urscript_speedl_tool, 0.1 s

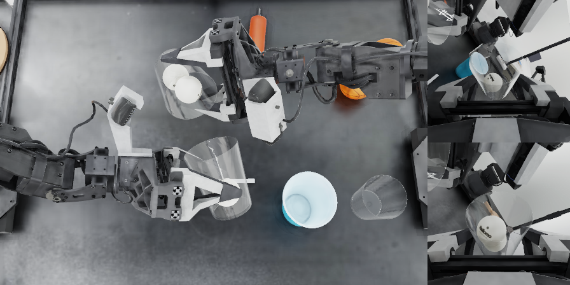R -59 569 259, -97 26 0, -22 -84 50, 67. L 10 576 112, 97 24 2, 22 -83 -51, 67. Camera 809, -1 96 28, 100 1 0

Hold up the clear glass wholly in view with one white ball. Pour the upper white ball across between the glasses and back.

speedl(in_tool([0.013, -0.006, -0.004, -0.29, 0.02, -0.58]), a=5) # right
rq_move(47) # right
speedl(in_tool([0.018, -0.003, -0.009, -0.31, 0.04, -0.57]), a=5) # left
rq_move(53) # left
